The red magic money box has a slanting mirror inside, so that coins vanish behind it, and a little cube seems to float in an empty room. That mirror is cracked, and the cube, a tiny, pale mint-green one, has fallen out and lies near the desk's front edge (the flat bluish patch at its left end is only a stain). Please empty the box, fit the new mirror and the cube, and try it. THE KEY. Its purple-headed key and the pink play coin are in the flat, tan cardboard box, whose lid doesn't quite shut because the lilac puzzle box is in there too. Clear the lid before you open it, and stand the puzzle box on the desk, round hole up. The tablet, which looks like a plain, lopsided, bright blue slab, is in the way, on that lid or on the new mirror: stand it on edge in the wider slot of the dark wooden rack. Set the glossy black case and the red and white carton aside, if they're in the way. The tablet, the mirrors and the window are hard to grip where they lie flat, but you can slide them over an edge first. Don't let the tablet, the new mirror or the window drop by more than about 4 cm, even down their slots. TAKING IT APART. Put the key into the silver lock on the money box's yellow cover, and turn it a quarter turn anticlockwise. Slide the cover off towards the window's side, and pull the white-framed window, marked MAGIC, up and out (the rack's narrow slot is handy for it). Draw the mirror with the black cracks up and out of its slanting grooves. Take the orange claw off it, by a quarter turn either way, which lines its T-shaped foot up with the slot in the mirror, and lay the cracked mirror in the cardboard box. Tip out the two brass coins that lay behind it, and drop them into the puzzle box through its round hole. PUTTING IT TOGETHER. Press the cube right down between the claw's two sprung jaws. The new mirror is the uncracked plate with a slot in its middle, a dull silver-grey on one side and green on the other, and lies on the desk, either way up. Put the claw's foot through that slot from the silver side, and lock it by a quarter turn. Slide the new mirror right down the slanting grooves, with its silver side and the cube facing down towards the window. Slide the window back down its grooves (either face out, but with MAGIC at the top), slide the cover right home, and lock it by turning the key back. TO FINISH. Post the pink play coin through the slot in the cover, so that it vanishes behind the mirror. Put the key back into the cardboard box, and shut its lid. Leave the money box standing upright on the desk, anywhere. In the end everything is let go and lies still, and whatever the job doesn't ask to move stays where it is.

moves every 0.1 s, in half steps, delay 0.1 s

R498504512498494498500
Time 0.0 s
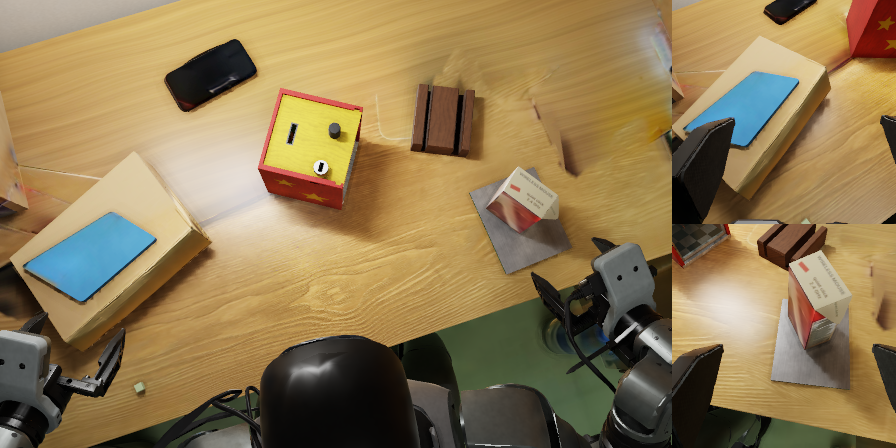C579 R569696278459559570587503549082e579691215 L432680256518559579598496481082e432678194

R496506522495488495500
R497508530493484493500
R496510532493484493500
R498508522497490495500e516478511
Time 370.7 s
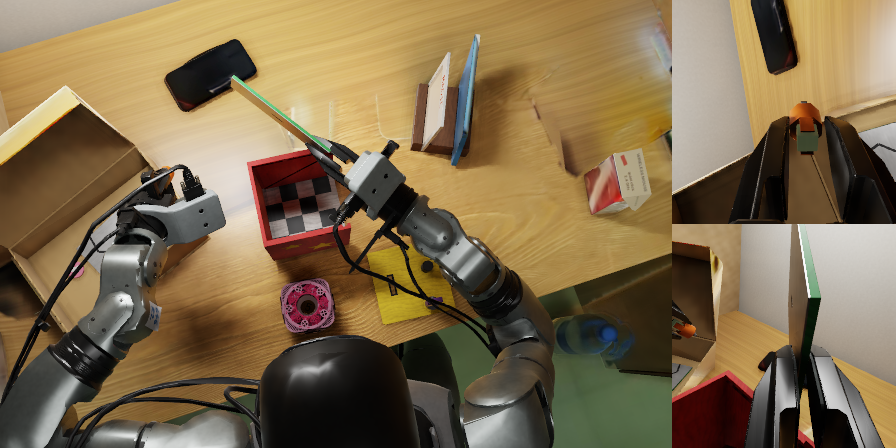C579 R492682309419498559558485580004e559703255 L446704304502567574514573434017e426669229

R486478500506498503497
R486478501506498503497
R486482501
R486482501504500503497
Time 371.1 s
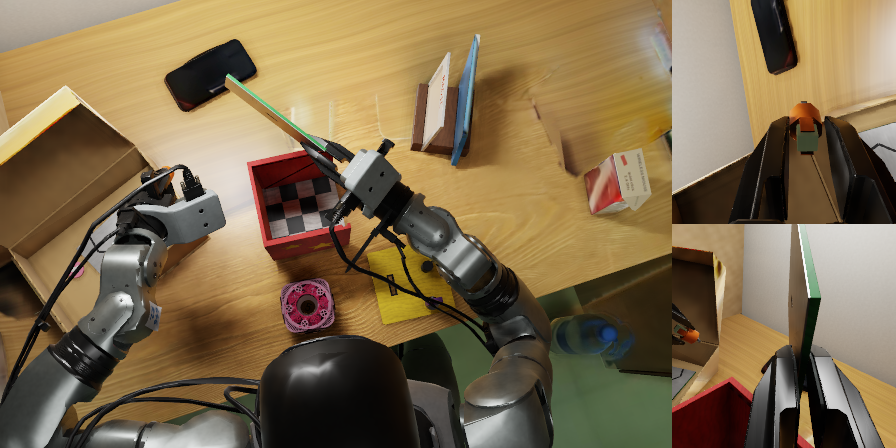C579 R490681309419498558558486581004e558703256 L446704304502567574514573434017e426669229

R490482500
R492482501506500503497
R494482501508500503497
R494480501508500503497
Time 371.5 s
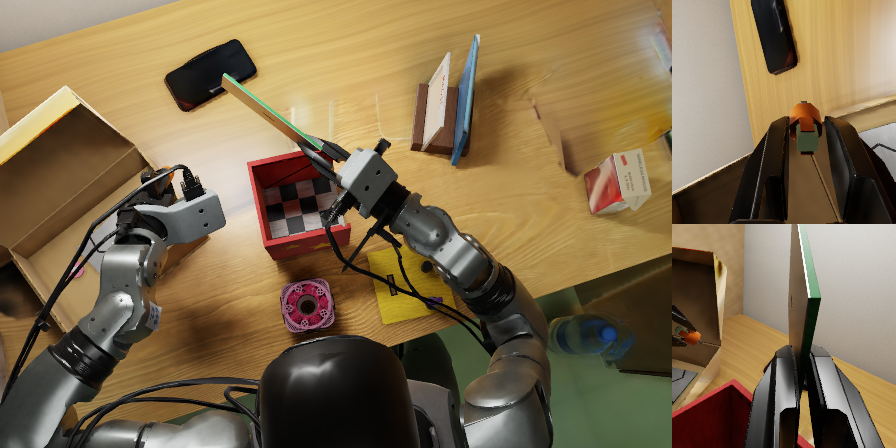C579 R489682309418498558558487581004e557703257 L446704304502567574514573434017e426669229

R496480501508500503497
R496482501506500501497
R496482501506500501497
R496482501506500501497
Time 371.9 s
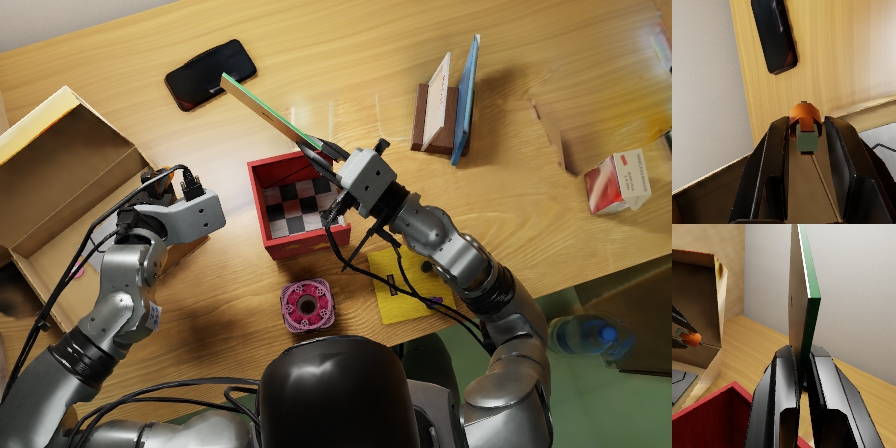C579 R489682309418498558558488581004e557703257 L446704304502567574514573434017e426669229

R496480501508500503497
R496478501508500503497
R498484500506500503497
R498486500
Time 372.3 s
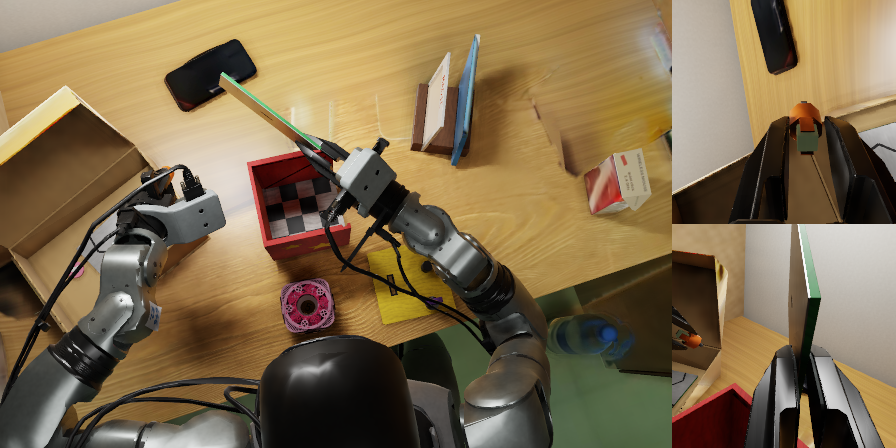C579 R489681309418497558557487581004e556703257 L446704304502567574514573434017e426669229

R498486502
R498486500
R496488499
R496488499
R496488499
R496488499
R496488499
R498490500
R498492500
R500494500
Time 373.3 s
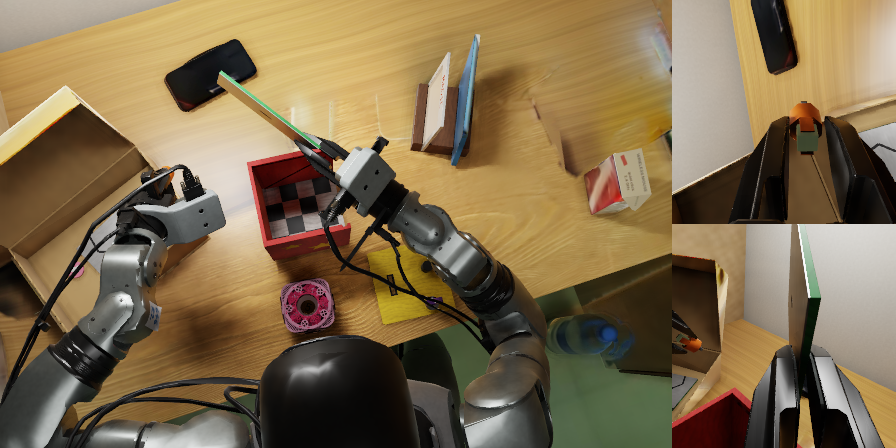C579 R489680309418496557557487581004e556702257 L446704304502567574514573434017e426669229

R500496500
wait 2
L501496504506502503490e500500498
L505484515519508507490e500500498
L513468529536518515490e499500496
